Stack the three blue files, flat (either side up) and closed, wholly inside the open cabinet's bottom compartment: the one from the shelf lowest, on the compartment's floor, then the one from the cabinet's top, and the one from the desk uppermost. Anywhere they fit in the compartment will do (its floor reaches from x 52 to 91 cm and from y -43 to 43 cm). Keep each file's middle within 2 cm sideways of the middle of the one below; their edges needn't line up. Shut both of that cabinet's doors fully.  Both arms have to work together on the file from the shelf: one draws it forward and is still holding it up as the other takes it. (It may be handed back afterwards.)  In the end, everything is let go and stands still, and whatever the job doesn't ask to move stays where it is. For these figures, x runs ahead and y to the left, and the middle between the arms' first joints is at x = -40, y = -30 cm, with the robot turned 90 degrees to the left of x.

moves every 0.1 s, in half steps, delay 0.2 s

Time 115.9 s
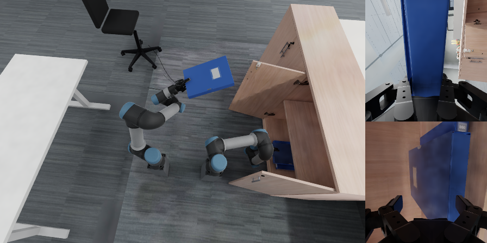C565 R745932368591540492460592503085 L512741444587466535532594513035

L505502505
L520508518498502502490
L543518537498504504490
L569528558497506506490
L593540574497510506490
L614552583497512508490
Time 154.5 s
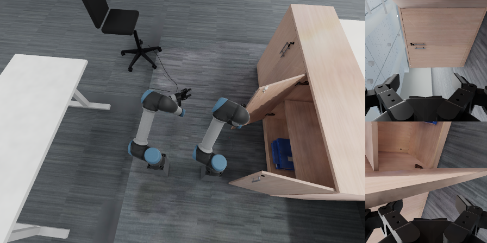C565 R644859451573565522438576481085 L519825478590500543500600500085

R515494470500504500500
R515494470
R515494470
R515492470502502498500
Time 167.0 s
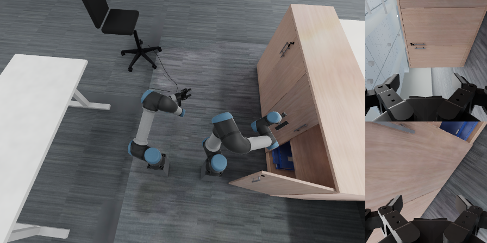C565 R690804400555577532433563462085 L519824478590500543500600500085

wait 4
R505500493
R517492476498500500500
R536480449496500500500
R555464417492500501500
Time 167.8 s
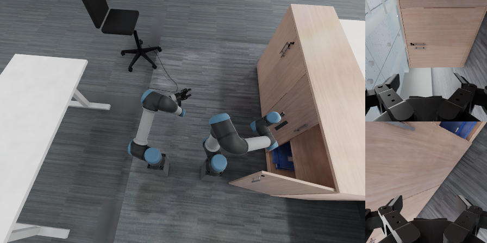C565 R690803399554578533433563461085 L519824478590500543500600500085

R567452387492498501500
R572438361490498501500
R569426335492498501500
R561414314492500501500
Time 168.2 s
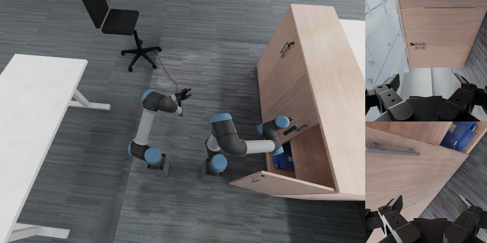C565 R699798384553580529432560458085 L519824478590500543500600500085

R547404295492498499500
R529396283492498497500
R508388276493498495500
R484382276495500495500
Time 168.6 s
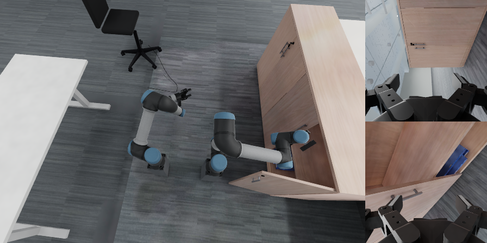C565 R710783349552582526432558454085 L519824478590500543500600500085

R463376285495502493500
R442374297495502489500
R426376317494502487500
R413380337494504485500
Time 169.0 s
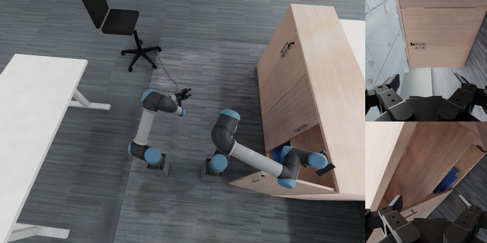C565 R705759304556580522434559453085 L519824478590500543500600500085

R407384360494506483500
R406392382492506483500
R410400406490506483500
R417410425490506485500
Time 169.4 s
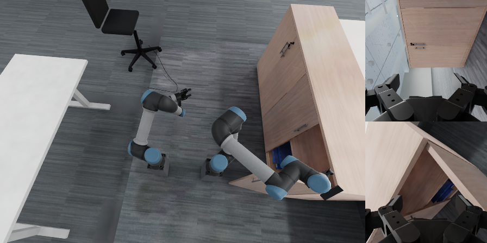C565 R691741280563575519439563453085 L519824478590500543500600500085

R429424444490506485500
R443438458491506489500
R459454473493504491500
R474470485495502495500
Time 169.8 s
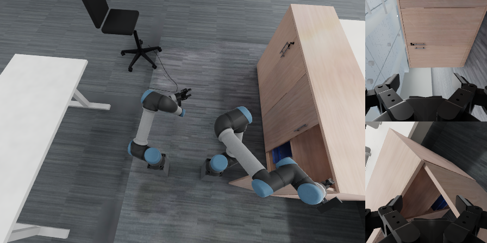C565 R676726266570570512443566451085 L519824478590500543500600500085

R489486495
R498494500
R500496500
R500496500
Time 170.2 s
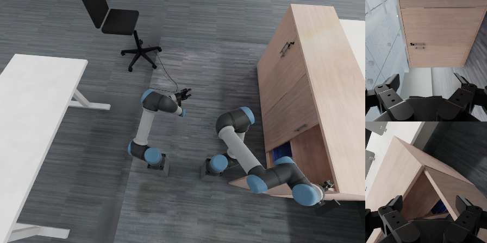C565 R672722263573568509444566450085 L519824478590500543500600500085

hold
R501536490505498505500
R498632468514488515500
R491746459525474525500
R475814477534462530500
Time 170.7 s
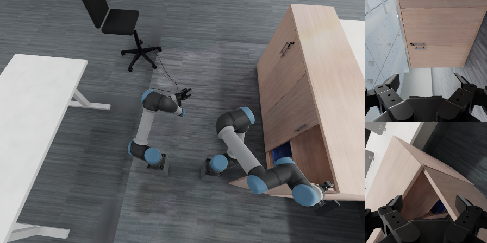C565 R672729261570570513443566451085 L519824478590500543500600500085

R479710496524474519500
R474676519522476516500
R478622523517484508500
R480602520515486508500
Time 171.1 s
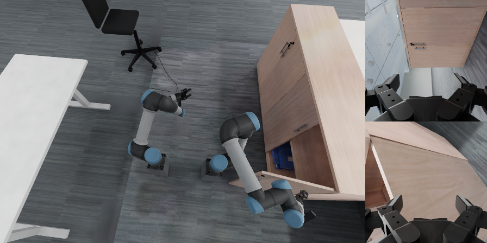C565 R669769259556575535443566451085 L519824478590500543500600500085

R495526507
hold
hold
hold
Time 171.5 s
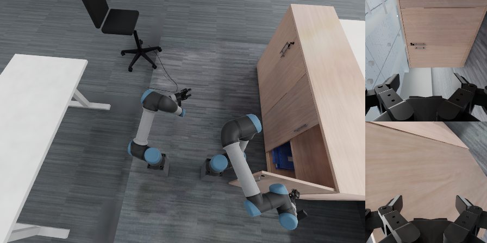C565 R666783261551574543443567452085 L519824478590500543500600500085

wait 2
R503502512
R505502524
R506500532500502500500
R506500532
R508498533498504500500
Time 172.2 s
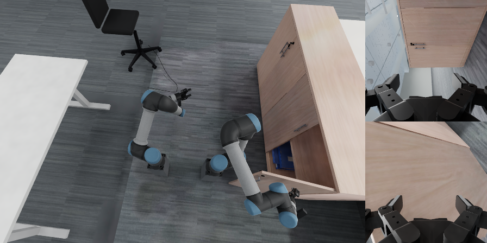C565 R667783264551574544443567452085 L519824478590500543500600500085

R508498533
R508498533
R507498527500502498500
R507500529500506498500
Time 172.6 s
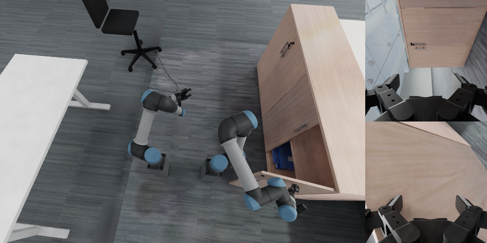C565 R668783270551575542442566453085 L519824478590500543500600500085

R507498529500508498500
R508498533500508500500
R508498533500508500500
R508500533500508500500
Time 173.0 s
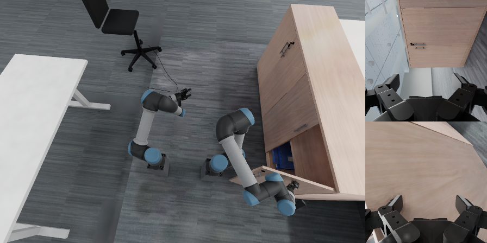C565 R669784275553574541441567455085 L519824478590500543500600500085

R508500533500508500500
R508498533500508500500
R507498525498506500500
R509498525498508498500
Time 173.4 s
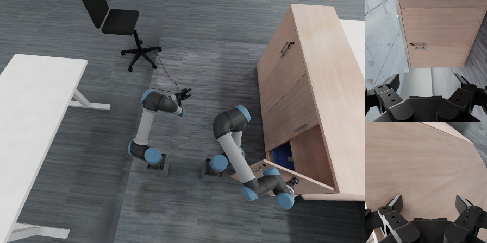C565 R671784281555574538438567459085 L519824478590500543500600500085

R511498527500508498500
R512498533500510500500
R514498531500508500500
R514500531500508500500
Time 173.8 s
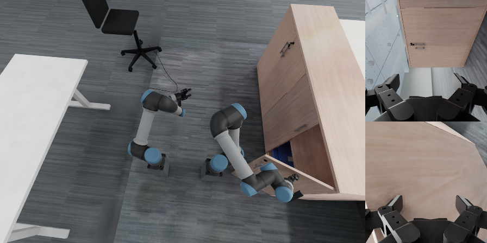C565 R673784286557574535436567462085 L519824478590500543500600500085

R514500531500508498500
R509498525500506500500
R511498523500506500500
R513498525500508500500
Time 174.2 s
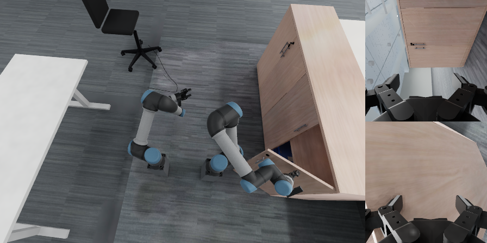C565 R675784291559574532435567465085 L519824478590500543500600500085

R517500528498510500500
R518498530498510500500
R517498528500508500500
R513498525500506498500
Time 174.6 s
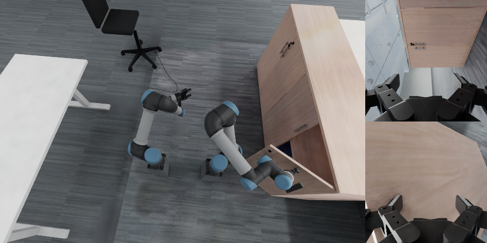C565 R677784295560575529433566468085 L519824478590500543500600500085

R515500522500508498500
R517500524500508500500
R521500526500510500500
R521500526500508500500
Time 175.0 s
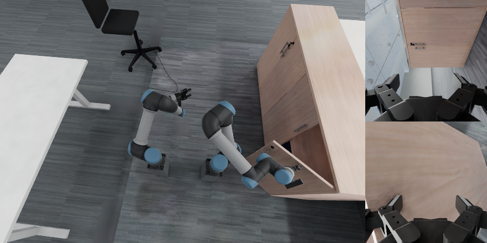C565 R680784299562574526431567471085 L519824478590500543500600500085

R521500526500510500500
R517500522500508500500
R518500520500508500500
R520500520500506500500
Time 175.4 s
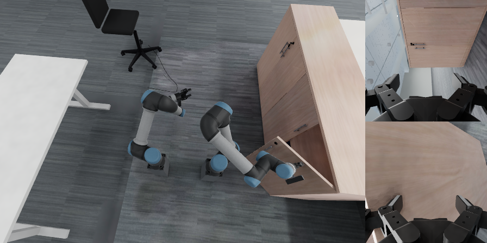C565 R684783304563574522430567475085 L519824478590500543500600500085

R525500521500508500500
R525500521500508500500
R527498521500510500500
R525498521500510500500
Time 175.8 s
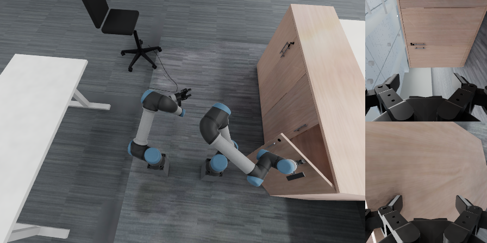C565 R688784308564574519428567479085 L519824478590500543500600500085

R518498514500506500500
R520498512500506500500
R524496513500506500500
R530496517500510498500
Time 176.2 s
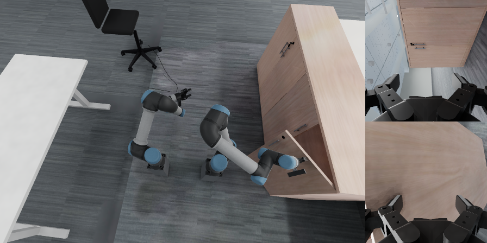C565 R692784311564575516427566483085 L519824478590500543500600500085

R528496517500510498500
R530496517500510498500
R530494517500508500500
R530496517498508500500
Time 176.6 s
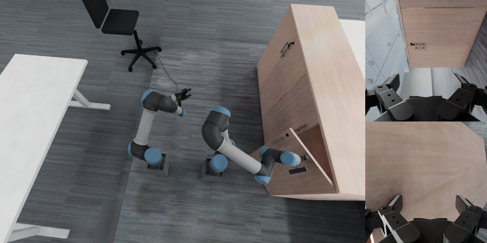C565 R696784314565575512427567487085 L519824478590500543500600500085

R521496512498506500500
R523496509500508498500
R525494509500508498500
R532494512500510498500
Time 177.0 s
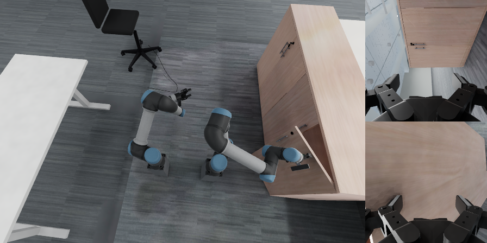C565 R701784316566575509426566490085 L519824478590500543500600500085

R532496512500508500500
R533496510500508500500
R533496510500508498500
R533494510500510498500
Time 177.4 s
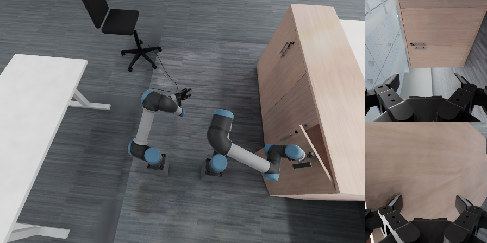C565 R706784318566575505425566494085 L519824478590500543500600500085

R527496509500508498500
R529496509500508500500
R529496507500508498500
R535494506500510498500
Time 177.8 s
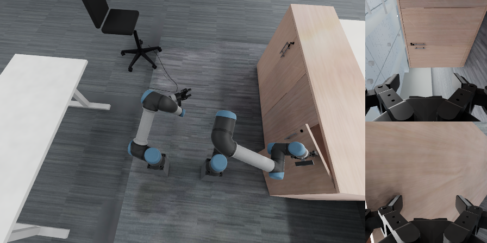C565 R712784320566575501425566499085 L519824478590500543500600500085

R533496506500508498500
R535496506500508500500
R525496505
R522496501500506500500
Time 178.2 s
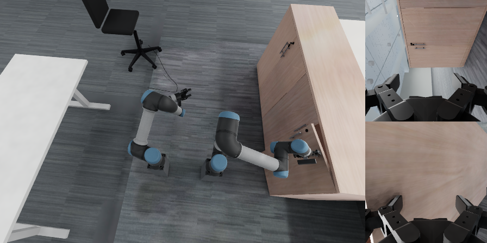C565 R717784321567575498425567502085 L519824478590500543500600500085

R522496501
R520496500
R518496500500502498500
R518496500500504498500
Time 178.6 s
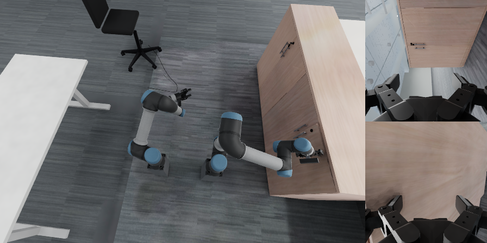C565 R721784322566575496425566505085 L519824478590500543500600500085

R518496500
R512496501
R506496501
R498492500
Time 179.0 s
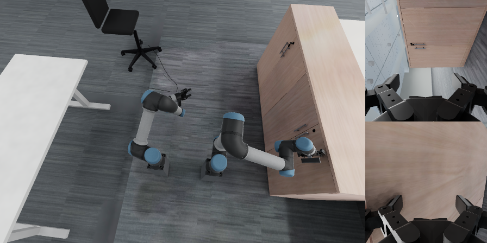C565 R724784322566575495426567506085 L519824478590500543500600500085

R492490501
R488488501
R490490501
R490490501
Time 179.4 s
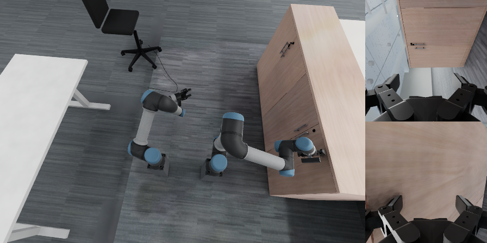C565 R723783322566575495426567506085 L519824478590500543500600500085

R490492501
R488492501
R488494501
R490494499
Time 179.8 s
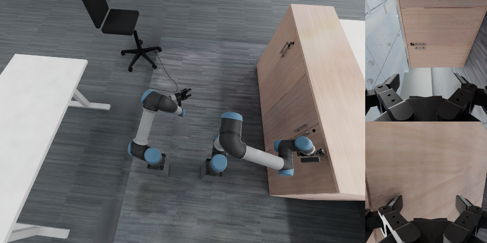C565 R722782322567574495426567506085 L519824478590500543500600500085

R492494499
R492494499
R492494501
R492494501
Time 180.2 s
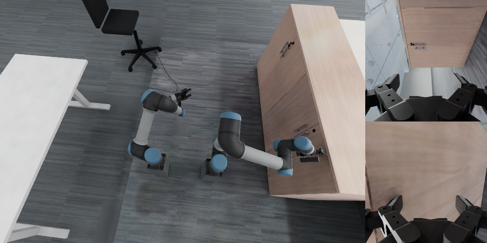C565 R720781322567574495426567506085 L519824478590500543500600500085

R492494499
R492496499
R494496499
R494496501
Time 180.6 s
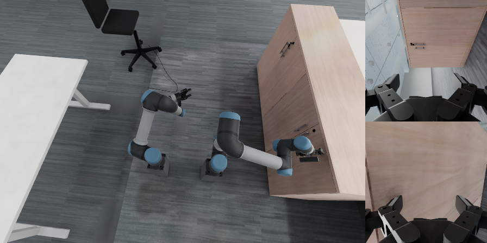C565 R719781322567574495426567506085 L519824478590500543500600500085

R494494501
R492494501
R492494501
R492494501
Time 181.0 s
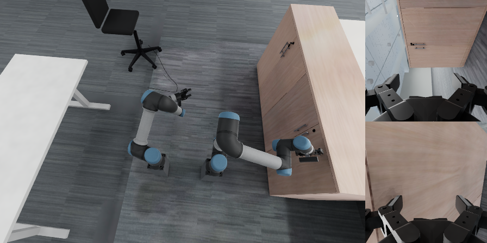C565 R718780322567574495426567506085 L519824478590500543500600500085

R494494501
R496496498
R496498498
hold
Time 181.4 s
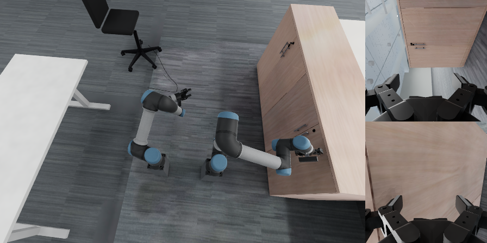C565 R717780323567574495426567506085 L519824478590500543500600500085

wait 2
R469478512
R400438538500494500500
R338408559500490500500
R343422555500490500500
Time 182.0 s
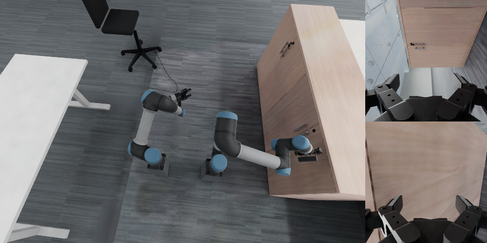C565 R714778324567574495426567506085 L519824478590500543500600500085

R415462530
R477492509
hold
hold
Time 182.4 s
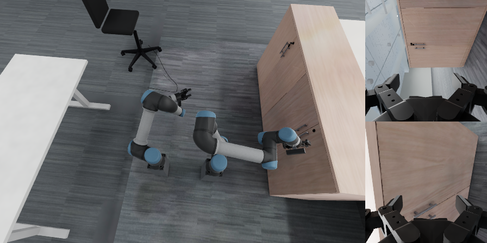C565 R691766331567574498426567502085 L519824478590500543500600500085

hold
hold
hold
hold
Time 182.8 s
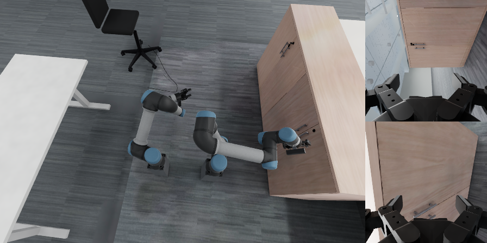C565 R691766331567575498426567502085 L519824478590500543500600500085

hold
hold
hold
hold
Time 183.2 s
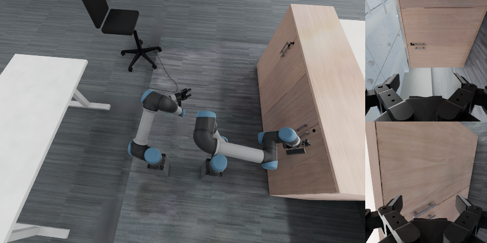C565 R692766331567575498425567502085 L519824478590500543500600500085

hold
hold
hold
hold
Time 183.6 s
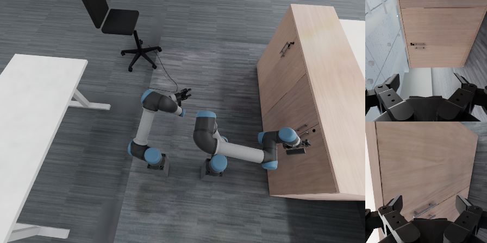C565 R692766331567575498425567502085 L519824478590500543500600500085

done
